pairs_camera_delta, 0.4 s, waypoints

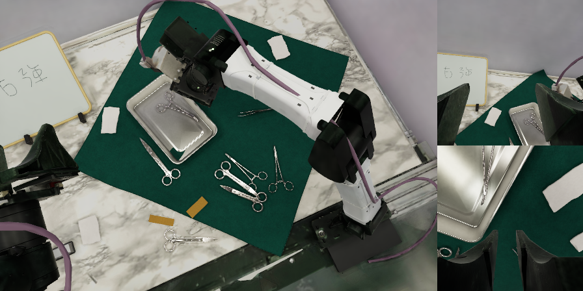R -40 -124 727, -30 8 95, 33 -92 18, 25. L -287 -3 413, -33 -94 9, 93 -34 -16, 88. Camera 774, 0 -22 -97

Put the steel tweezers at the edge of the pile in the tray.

R: position x=+146 y=+8 z=+21 rotation rx=-3.5 ry=+3.4 rz=-30.3 grip=+1
